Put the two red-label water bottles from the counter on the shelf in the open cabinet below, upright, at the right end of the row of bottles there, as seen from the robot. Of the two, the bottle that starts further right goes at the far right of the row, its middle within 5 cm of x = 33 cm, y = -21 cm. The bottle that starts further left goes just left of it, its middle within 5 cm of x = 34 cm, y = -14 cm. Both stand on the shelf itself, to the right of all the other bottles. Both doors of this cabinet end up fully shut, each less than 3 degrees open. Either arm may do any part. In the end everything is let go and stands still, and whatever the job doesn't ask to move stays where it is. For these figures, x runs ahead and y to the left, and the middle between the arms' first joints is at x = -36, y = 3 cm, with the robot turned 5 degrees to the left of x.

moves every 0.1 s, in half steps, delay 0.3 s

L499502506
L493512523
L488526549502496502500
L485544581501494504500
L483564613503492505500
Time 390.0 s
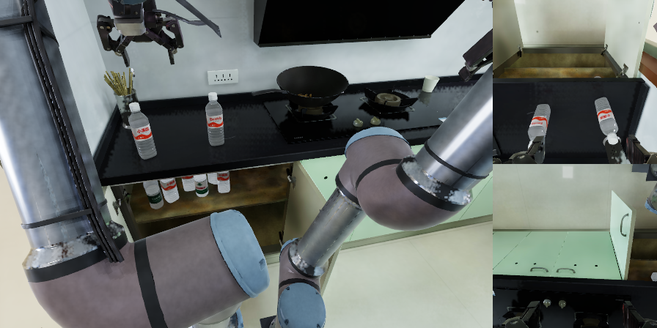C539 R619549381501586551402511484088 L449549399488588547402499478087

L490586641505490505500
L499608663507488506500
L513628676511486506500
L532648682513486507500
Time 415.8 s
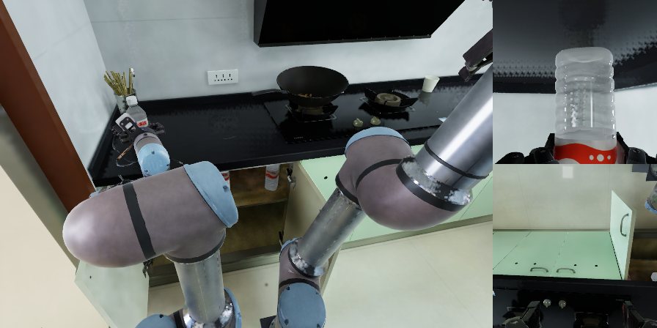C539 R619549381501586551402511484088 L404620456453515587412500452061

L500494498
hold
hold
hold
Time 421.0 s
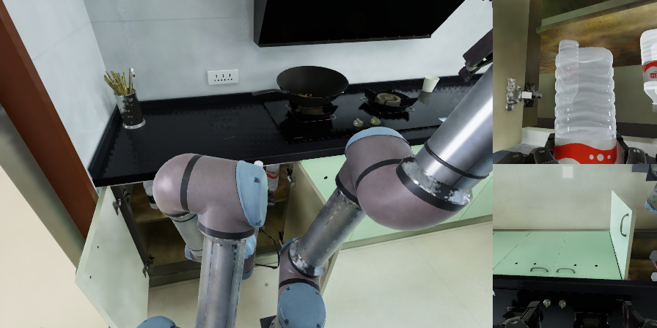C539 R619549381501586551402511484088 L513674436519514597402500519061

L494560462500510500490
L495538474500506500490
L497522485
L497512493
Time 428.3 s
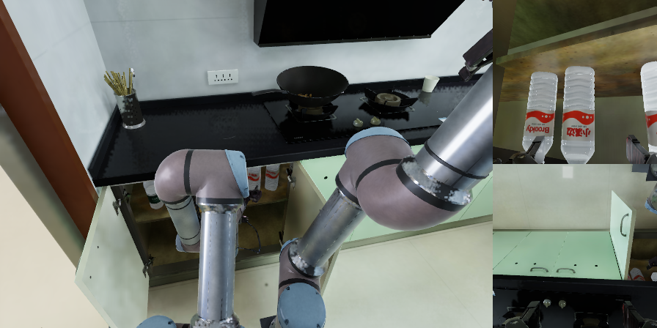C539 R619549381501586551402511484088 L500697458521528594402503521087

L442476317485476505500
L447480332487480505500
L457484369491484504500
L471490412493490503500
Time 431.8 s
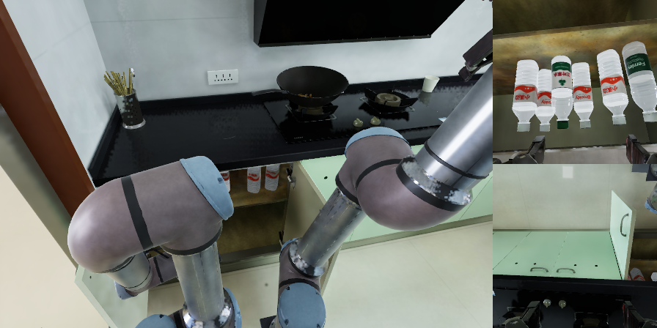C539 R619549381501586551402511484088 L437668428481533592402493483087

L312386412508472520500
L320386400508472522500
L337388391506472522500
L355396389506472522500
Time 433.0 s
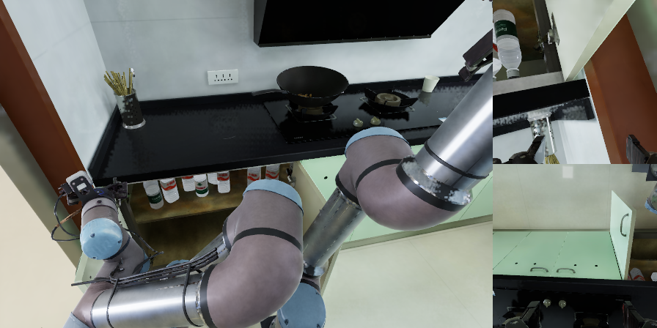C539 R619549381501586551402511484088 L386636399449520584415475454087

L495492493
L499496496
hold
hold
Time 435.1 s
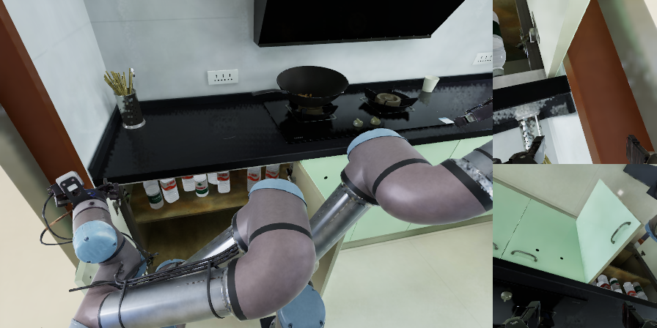C539 R636587402450575542428491431088 L383632394445518582418471451087

R449674588517446534500
R411722604521434545500
R425672578517450536500
R382716588521440547500
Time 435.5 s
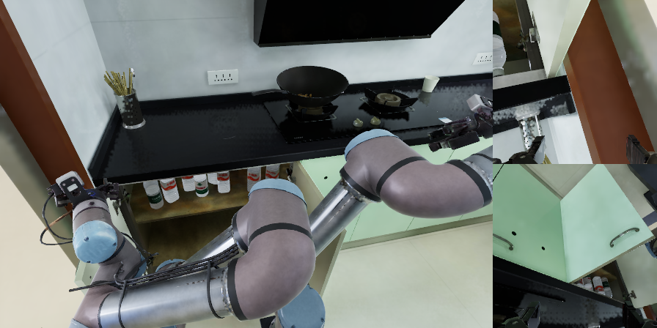C539 R634613416427562529454487412088 L383632394445518582418471451087

R403666564517454536500
R360702567521446547500
R318724559523440558500
R344684544519452549500
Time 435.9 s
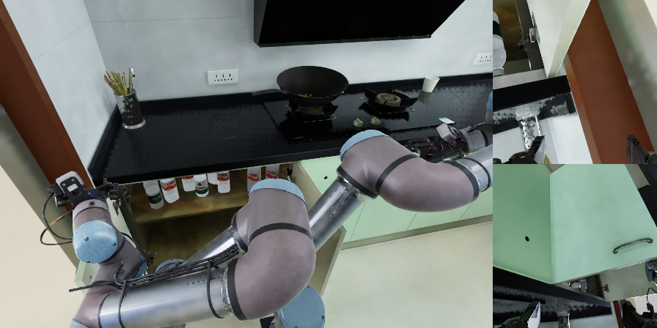C539 R623639428411545512481490402088 L383632394445518582417471451087

R314694529519450555500
R300686512519452557500
R338644504513464546500
R331636490513466546500
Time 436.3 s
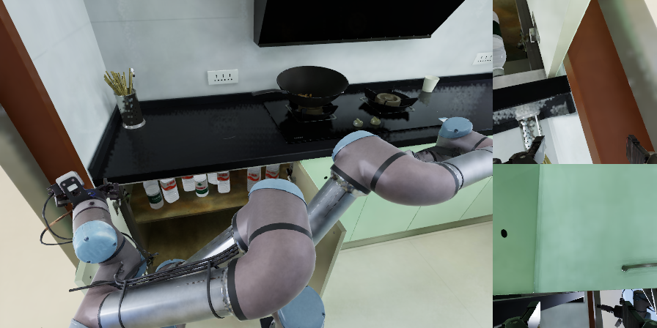C539 R606660434404527497502496400088 L383632394445518582417471451087

R339620479512470543500
R352604476510474541500
R380580475508480532500
R418554481505486524500
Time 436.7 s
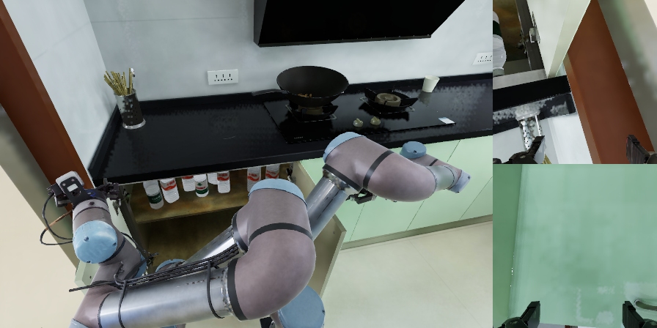C539 R583681435402506480520505402088 L383632394445518582417471451087

R451532488503492513500
R473518492501496506500
R486510497
R492504498
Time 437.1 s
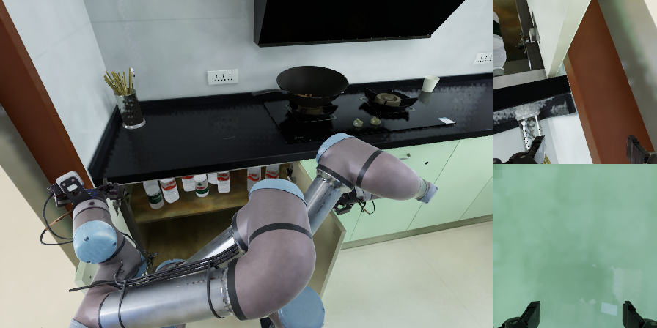C539 R571690432404495473527511404088 L383632394445518582417471451087

R496502499
hold
hold
hold
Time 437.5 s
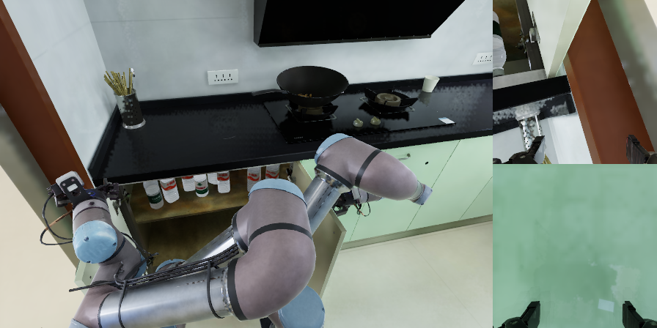C539 R568691432404493472528512405088 L383632394445518582417471451087

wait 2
R496500499500500500460 L496512499489508504460
R492500498500500502460 L491522496478514506460
R492502498500500502460 L491524496476516507460
R487500495504500501490 L489528494470520508490
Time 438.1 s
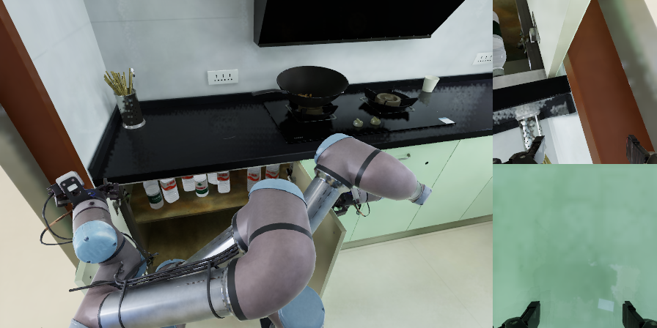C539 R568691432404493471528512405088 L383632394446518582417471451087

R483500494508500500460 L487534491465524509460
R483500494509500498460 L489528494470522508460
R475498493515502495460 L489532492465526511460
R469498492522502492460 L489534492463528511460
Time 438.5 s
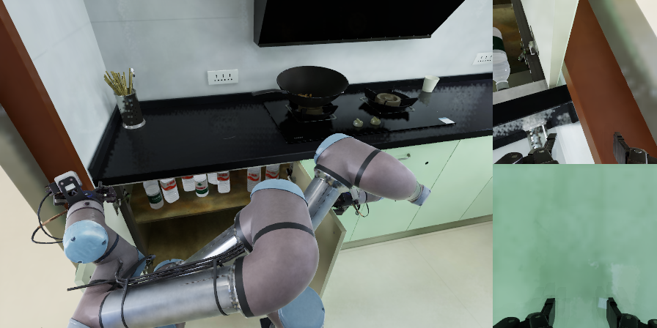C539 R567692431404493471528512405053 L382636394450525583415465460056

R471498492522502494466 L489530494469524510460
R469498492530502492480 L489532492467528512471
R469500492537502489492 L487536491465530513485
R475500493535502491493 L489532492469526510492
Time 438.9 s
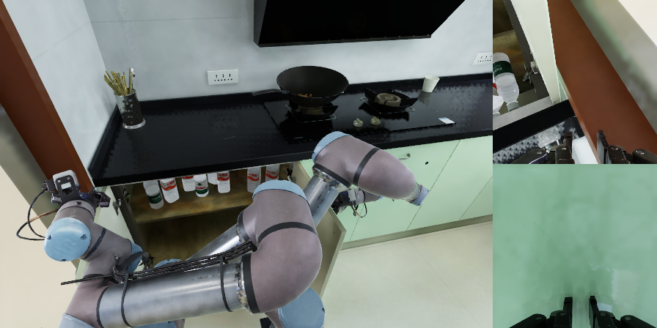C539 R564692431404496472527517405015 L381640393458535583414457474022

R475500493541502488500 L487534491467530512500
R475500493548500485500 L487536491467532514500
R473500492554500485500 L487538491465534513500
R471500492559498481500 L487540491464536515500
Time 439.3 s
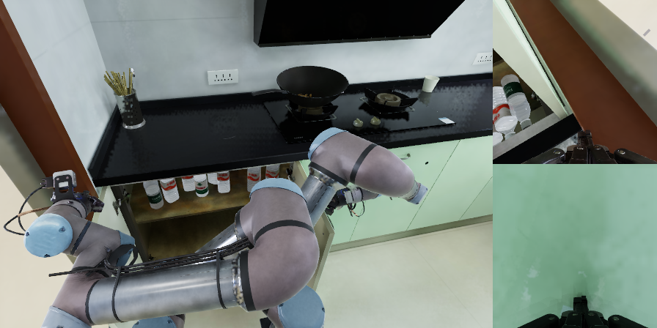C539 R561692430404503472527528408001 L379644392465545582414450491000

R467502493561496482500 L486540491464538515500
R467502493563496480500 L486542491462540515500
R464502495563494480500 L484544489462542517500
R464504495563494480500 L484544489462544517500
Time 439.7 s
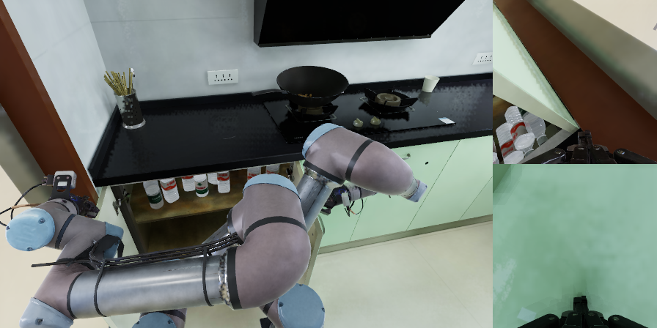C539 R558692429404514474529545416001 L378648391473555579417445510000

R462504496563492480500 L484544489462544517500
R462504496561490480500 L484544489462546517500
R460504498561488482500 L491544494475548511500
R459504500559488481500 L496544497487550505500
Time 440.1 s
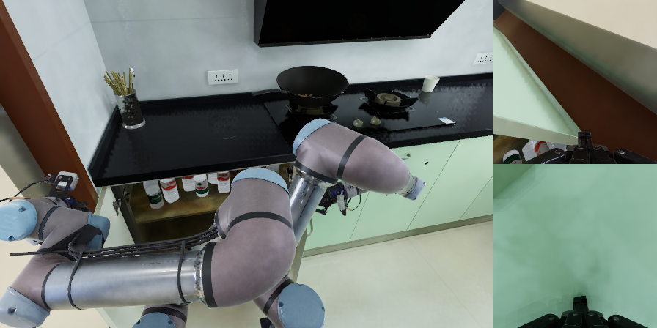C539 R553693428407528478535563431001 L376653390482565574424443532000

R457506501559488481500 L504544501498552498500
R454506503559488481500 L507544504508552491500
R463504503546490485500 L507532504510540492500
R463506503544490486500 L509532506513540488500
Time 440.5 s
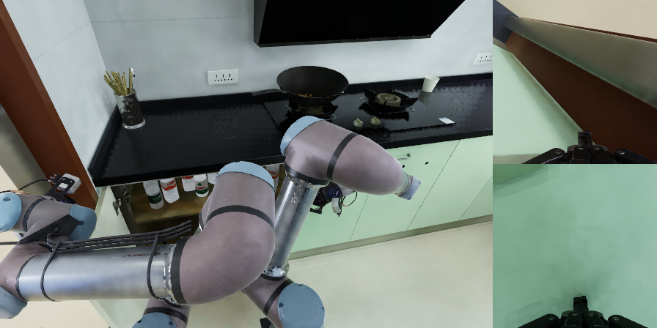C539 R549694428410540483543575450001 L375659389492573568436444553000

R462506505544488486500 L513532507513542486500
R469504504535490489500 L511526506511536488500
R466506507535490489500 L517526508511536486500
R463506509535492489500 L522524511511536488500
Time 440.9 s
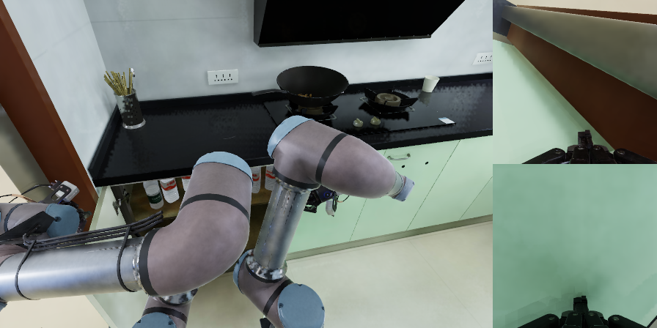C539 R544695428414549488550581469001 L376664389508571570445445563000

R463506509533492490500 L526522512511534488500
R461506512533492490500 L532520515512532490500
R460508514533494490500 L536516515513530495500
R458508516532494492500 L539514518513528495500
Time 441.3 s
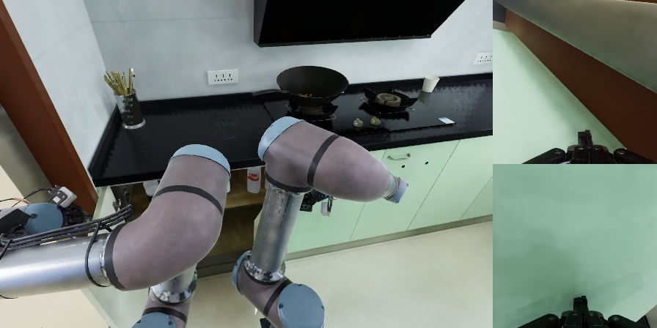C539 R540696429416555493555582483001 L378667390523567571452445568000

R458508518532494492500 L539512518513526497500
R457508520530496494500 L541510521515522499500
R459510522529496496500 L540508523515518499500
R459510522527498495500 L542508523514516501500
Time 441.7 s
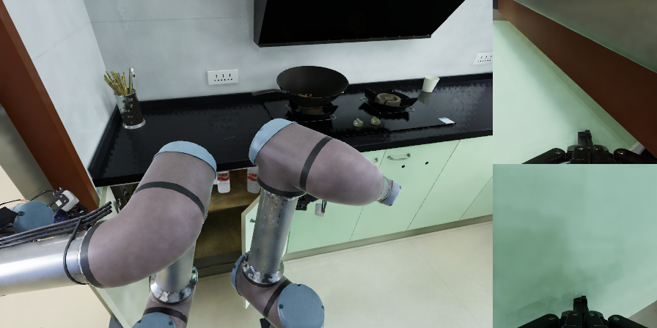C539 R535697430419558498558581495001 L382669392534562570459443571000

R460510525525500497500 L544510525515514499500
R460510525525500497500 L544510525514514501500
R470506518519500498500 L533508519512510500500
R471506521518502500500 L532508521510508500500
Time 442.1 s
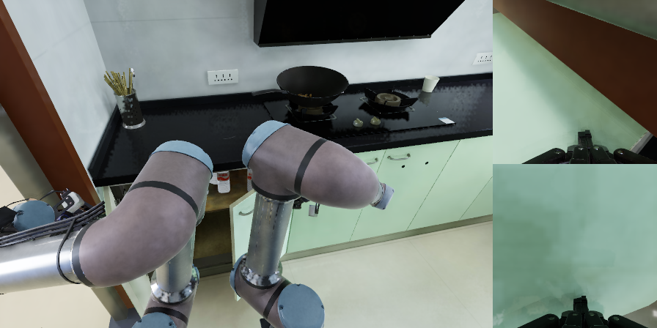C539 R530698433420560504560580506001 L387670394540558571465438571000

R471508523518502500500 L532508521509504498500
R468508528518504502500 L536510524509504498500
R465510530520506502500 L538510526507502497500
R465510532520506502500 L539510528509502498500
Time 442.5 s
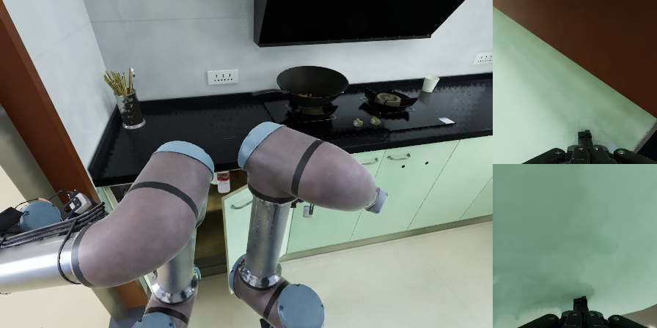C539 R525700436420560510560579513001 L392671397544554572469434569000

R472508525516504503500 L530508523506502499500
R472510527516506503500 L530508524504500499500
R474510527515508505500 L529508526502496498500
R471512531517510508500 L531510529503494496500
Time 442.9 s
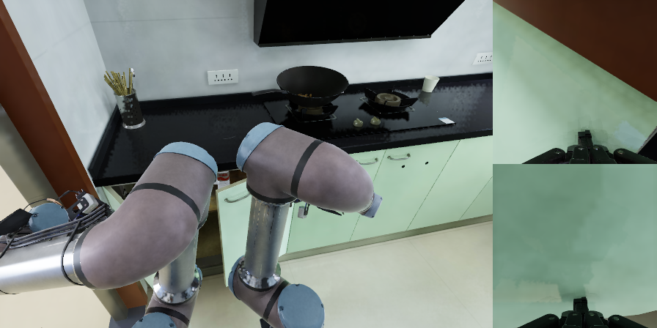C539 R521701440420558517560578518001 L396673400545552573469433567000

R471512533517510508500 L534510532503494496500
R473512533517510508500 L533510529503494496500
R473514533518514510500 L532510531503492496500
R471518533522518515500 L532512531501492496500
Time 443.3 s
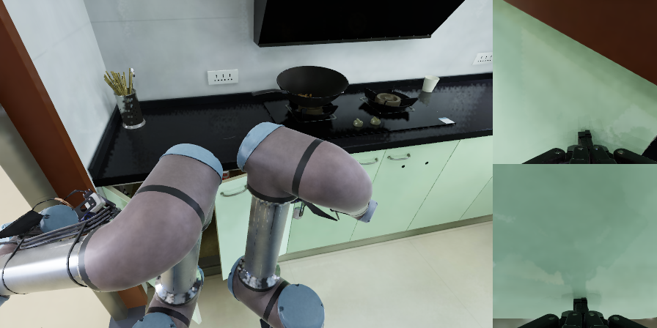C539 R519702442420555522559578521001 L399673403545551574468432566000

R476514526518516512500 L525510526501492496500
R482510519512512511500 L525510528499492496500
R489506514507508506500 L525510528499490496500
R494502511504504503500 L526510532499488496500
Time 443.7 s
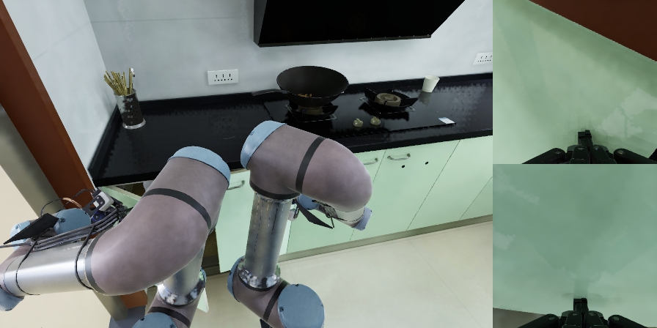C539 R515704447419549532557579524001 L404675407543549576464432564000

R496500509 L526510534499486496500
R505498497502500502500 L527512536497486495500
R513494486499496504500 L527512538497484493500
R523492476499494506500 L527512538495482493500
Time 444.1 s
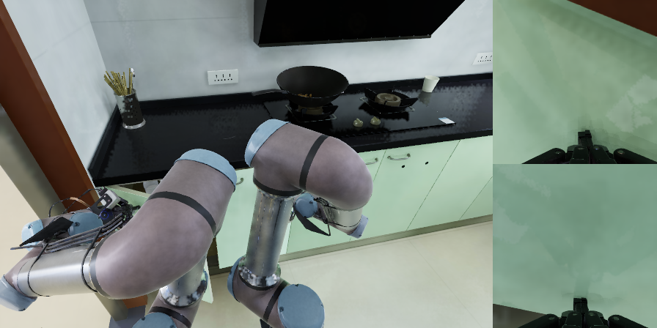C539 R514705449419546536556579524001 L407676410540549577460433563000

R530488472498494508500 L525512538495482493500
R533488468498494508500 L525512538495482493500
R532480472498494508540 L523512539495482493500
R533474478498494508540 L523514539496480491500
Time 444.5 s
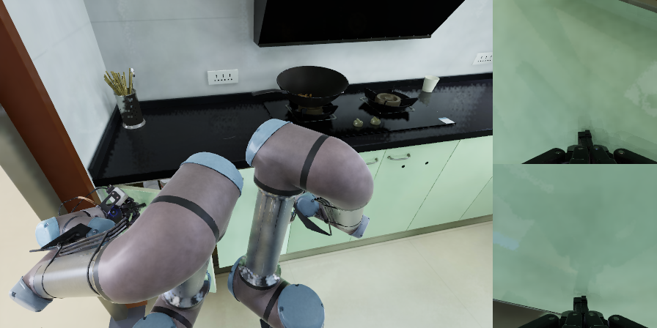C539 R515705447417545534554581525001 L410678415536549579454436561000

R532466484499494506540 L522514541494480491500
R533462486499494506540 L522514541494478491500
R533460488499494506533 L522514541494478491500
R533460488497494505540 L523516539492474488500
